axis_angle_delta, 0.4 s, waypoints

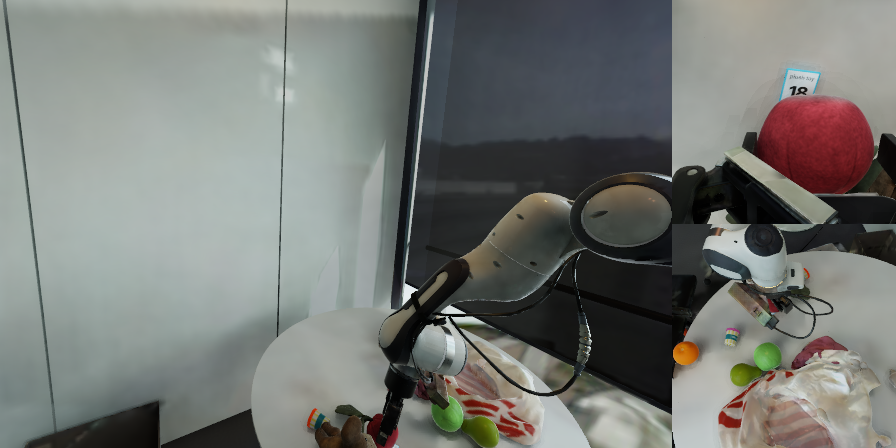R 506 196 43, -3 29 -96, -78 59 21, 89. Camera 2 529 639, 94 -32 -14, -32 -95 7

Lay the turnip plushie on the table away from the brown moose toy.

position: 0.0 0.0 0.0; rotation: -0.04 0.71 0.70 0.1; gripper: 4.9
